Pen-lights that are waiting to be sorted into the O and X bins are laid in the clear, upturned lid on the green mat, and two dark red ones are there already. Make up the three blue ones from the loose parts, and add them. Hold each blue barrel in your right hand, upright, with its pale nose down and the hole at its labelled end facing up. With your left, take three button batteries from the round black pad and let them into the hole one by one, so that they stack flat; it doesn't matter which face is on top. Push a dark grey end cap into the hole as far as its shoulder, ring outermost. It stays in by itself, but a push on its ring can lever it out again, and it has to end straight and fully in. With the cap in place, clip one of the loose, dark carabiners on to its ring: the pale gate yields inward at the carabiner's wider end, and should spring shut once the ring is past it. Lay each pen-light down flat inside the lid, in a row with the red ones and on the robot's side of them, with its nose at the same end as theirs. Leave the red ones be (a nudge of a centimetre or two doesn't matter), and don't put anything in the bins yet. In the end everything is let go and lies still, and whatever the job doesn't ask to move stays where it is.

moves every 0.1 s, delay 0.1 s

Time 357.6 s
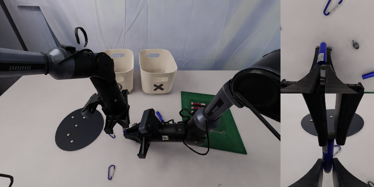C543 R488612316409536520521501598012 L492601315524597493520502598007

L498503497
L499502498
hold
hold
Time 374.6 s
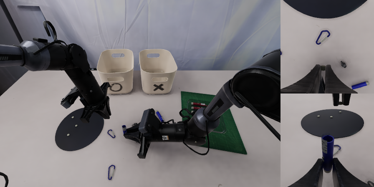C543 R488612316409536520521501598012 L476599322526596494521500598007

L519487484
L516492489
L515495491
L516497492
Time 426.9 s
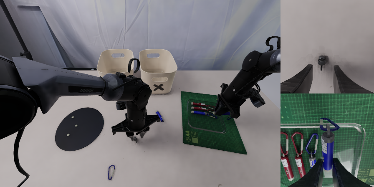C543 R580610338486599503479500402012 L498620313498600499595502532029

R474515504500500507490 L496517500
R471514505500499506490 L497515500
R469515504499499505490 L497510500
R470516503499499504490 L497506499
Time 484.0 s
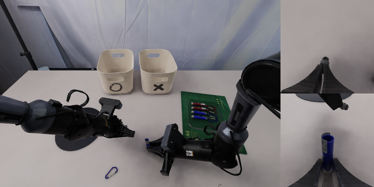C543 R509620307418548530534500594012 L485616321535582544591480464002

R501503498 L502488498487477495498
R501503498 L502488498486477494498
R501503498 L502489498486477494498
R501503498 L502489497486478494498
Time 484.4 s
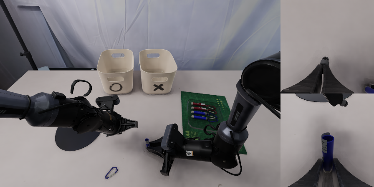C543 R509620307418548530534500594012 L485614320527588539596474492002

R501503498 L502489497486478494498
R501503498 L502490496485478494498
R501503498 L502491497485478495498
R501503498 L502493497484478495498
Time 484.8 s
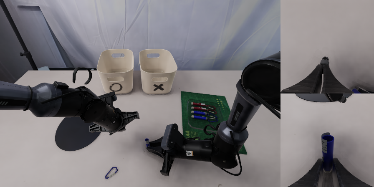C543 R509620307418548530534500594012 L486612318523592531594470518002

R501503498 L501494497484478495498
R501503498 L501494496484479495498
R501503498 L502494496484479495498
R501503498 L502493496483479495498
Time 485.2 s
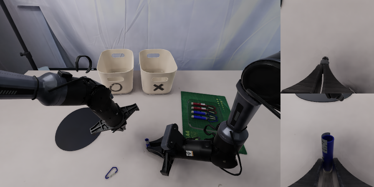C543 R509620307418548530534500594012 L487610317520596521585472544002

R501503498 L503493496482479495498
R501503498 L503493496482480495498
R501503498 L503494495482480495498
R501503498 L503494495482481495498
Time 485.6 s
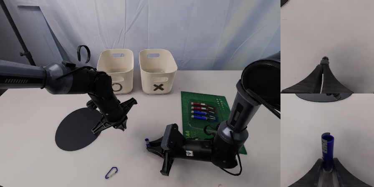C543 R509620307418548530534500594012 L487609317521598507572480566002

R501503498 L504493495481481495498
R501503498 L504493495480481495498
R501503498 L504493495480482496498
R501503498 L505493495480482496498
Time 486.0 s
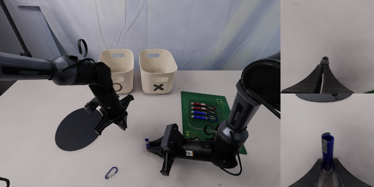C543 R509620308418548530534500594012 L488608316524597493556492583002

R501503498 L505492495480483496498
R501503498 L507490493480484496498
R501503498 L509488491481486496498
R501503498 L522486487487491496498
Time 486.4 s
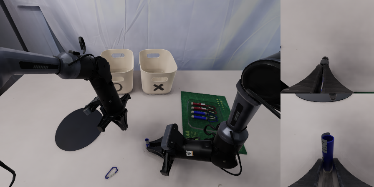C543 R509620308418548530534500594012 L490606315529593478540509591002

R501503498 L531486484493495497498
R501503498 L528488487497497498498
R501503498 L528490487
R501503498 L526491488
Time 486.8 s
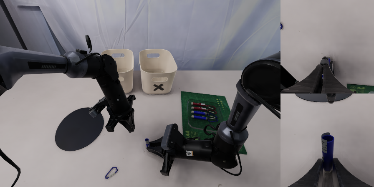C543 R509620308418548530534500594012 L497604312532591473534516593002

R501503498 L525492489
R501503498 L523492491
R501503498 L517493494
R501503498 L515495495
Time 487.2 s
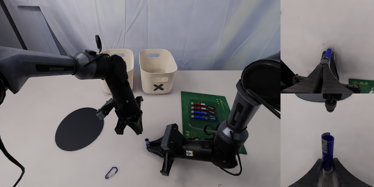C543 R509620308418548530534500594012 L503603309532591472534516593002

R501503498 L513497495
R501503498 L514498495
R501503498 L514498496
R501503498 L514497497
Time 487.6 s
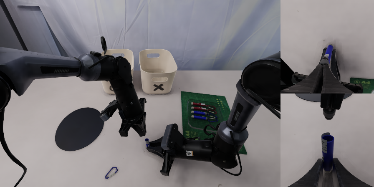C543 R509620308418548530534500594012 L506603308531591472534517592002

R501503498 L513497497
R501503498 L511496498
R501503498 L508496499
R501503498 L507495499
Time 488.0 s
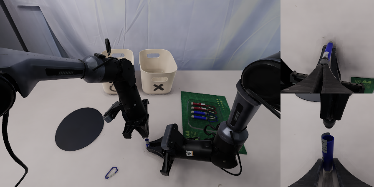C543 R509620308418548530534500594012 L508604307531591472534517592002

R501503498 L506495500
R501503498 L506494500
R501503498 L506494499
R501503498 L505495499
R501503498 L503496500
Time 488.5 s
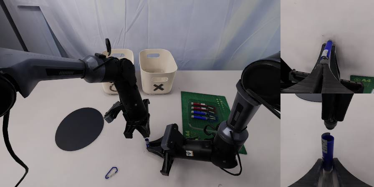C543 R509620308418548530534500594012 L509604307532590472534517593002

R501503498 L502497500
R501503498 L501498500
R501503498
R501503498
R501503498
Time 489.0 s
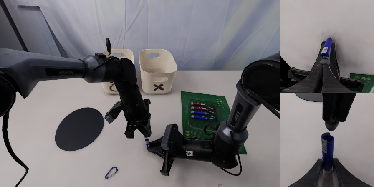C543 R509620308418548530534500594012 L510603307533590472533516593002

R501503498
R501503498
R501503498
R501503498 L499503498499499501499
R501503498 L498506495498498501499
R501503498 L498508495
R501503498 L499509496
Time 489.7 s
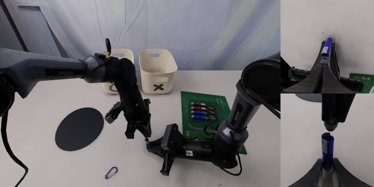C543 R509620308418548530534500594012 L510604306533590472532517593002

R501503498 L499508497
R501503498 L498509496
R501503498 L499509496
R501503498 L500508496
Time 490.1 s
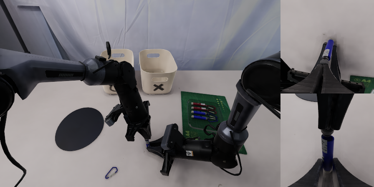C543 R509620308418548530534500594012 L510605306534590472531517594002

R501503498 L501507497
R501503498 L501508497
R501503498 L500507497
R501503498 L499507497
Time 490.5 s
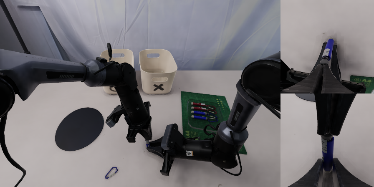C543 R509620308418548530534500594012 L511606305534590473531516594002

R501503498 L498507497497501495499
R501503498 L497508498494501489499
R501503498 L496508498493501484499
R501503498 L496507498492501483499
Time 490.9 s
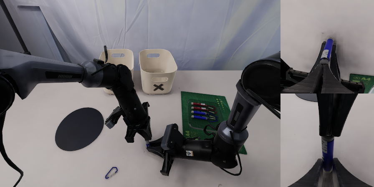C543 R509620308418548530534500594012 L511606306541586471531516593002

R501503498 L496507498492501482499
R501503498 L496508498492501482499
R501503498 L497511497494501488499
R501503498 L498514497496501494499
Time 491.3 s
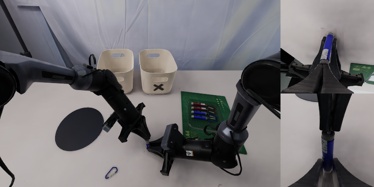C543 R509620308418548530534500594012 L510606306558574466534516593002

R501503498 L498516497497501499499
R501503498 L498516497
R501503498 L498519497
R501503497 L498521497
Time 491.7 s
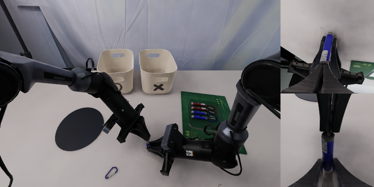C543 R509620308418549530534500594012 L510606306561571464535516592002

R501503497 L498521497
R501503497 L498520495498501502499
R500503497 L497520495498501503499
R500503497 L497520495498501503499
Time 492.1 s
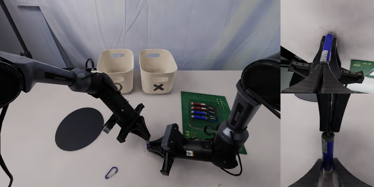C543 R509620308418549530535500594012 L510606306562570464536515592002

R500503497 L497520495498501503499
R500503497 L497520495498501503499
R500503497 L497520495498501504499
R500503497 L497520495498500504499
R500503497 L498515496498500503499
R500503497 L498510498498501503499
R500503497 L499506499498501504499
R500503497 L500502500498500504499
R500503497 L500503501498500503514
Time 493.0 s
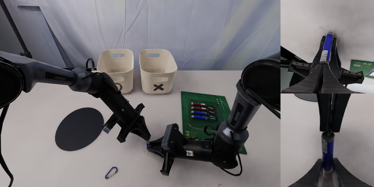C543 R509620308418549530535500594012 L510606306561570464536516592002

R500503497 L499504501499500502508
R500503497 L499503500
R500503497 L499504499
R500503497 L499504499
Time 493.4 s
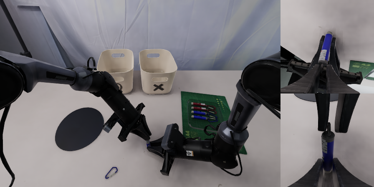C543 R509620308418549530535500594012 L510606307561571464535517592010

R500503497 L498504499
R500503497 L498504500
R500503497 L493497502
R500503497 L489490504501501501500
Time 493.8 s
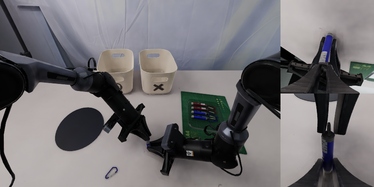C543 R509620308418549530535500594012 L510607307560571463535518592010

R500503497 L478488507507500506500
R500503497 L469487510512500511500
R500503497 L467494502515502515515
R500503497 L467504492514504518515
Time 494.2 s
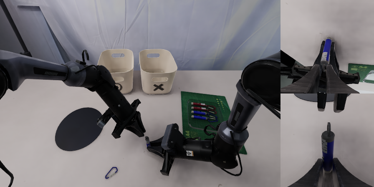C543 R509620308418549530535500594012 L504604309554579469535512593013

R500503497 L470511482513507519527
R500503497 L474514474512510518521
R500503497 L476515472512512517524
R500503497 L477515472512514516516
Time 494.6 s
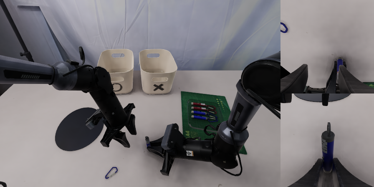C543 R509620308418549530535500594012 L494607303534591478542507591047

R500503497 L477514473512515515507
R500503497 L478513475512515514500
R500503497 L484508484509510509500
R500503497 L486507486508510507500
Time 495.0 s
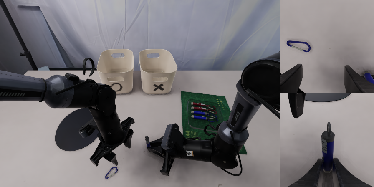C543 R509620308418549530535500594012 L487612293514598485556505583058

R500503497 L488507486508510506500
R500503497 L488507486508511506500
R500503497 L490505490506508504500
R500503497 L492504492505507503500
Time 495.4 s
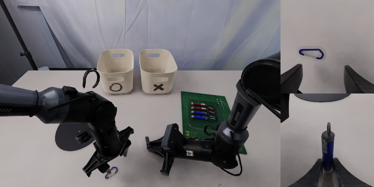C543 R509620308418549530535500594012 L483615288506599491565503576058

R500503497 L493504493504506503500
R500503497 L493504493504506503500
R500503497 L492503493503506503500
R500503497 L492503493503506503500
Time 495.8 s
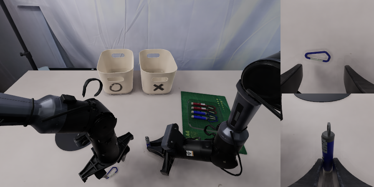C543 R509620308418549530535500594012 L481616286502600495570502571058

R500503497 L493503493503506502500
R500503497 L494503494503505502500
R500503497 L495501497503503501500
R500503497 L497500499
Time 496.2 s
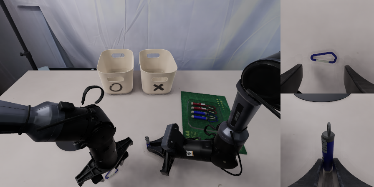C543 R509620308418549530535500594012 L480617284499600498574503567058

R500503497 L497500499
R500503497 L498500499
R500503497 L498500499
R500503497
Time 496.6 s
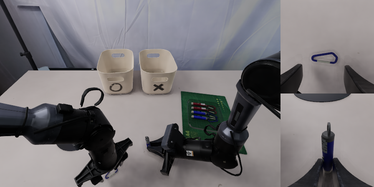C543 R509620308418549530535500594012 L479617284499600499575502567058

R500503497
R500503497
R500503497
R500503497
R500503497 L500509499
R500503497 L500518498500501500500
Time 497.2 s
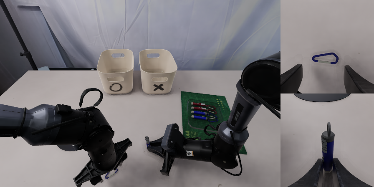C543 R509620308418549530535500594012 L479617284499600499575501566058

R500503497 L500523497
R500503497 L499523497
R500503497 L500520498
R500503497 L500518499
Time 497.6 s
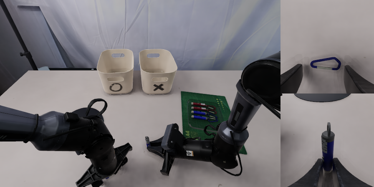C543 R509620308418549530535500594012 L479624283499600500575501566058

R500503497 L500512499
R500503497 L500507499
R500503497 L499506499
R500503497 L500507499
R500503497 L500507499
R500503497 L500507499
R500503497 L500507499499500501490
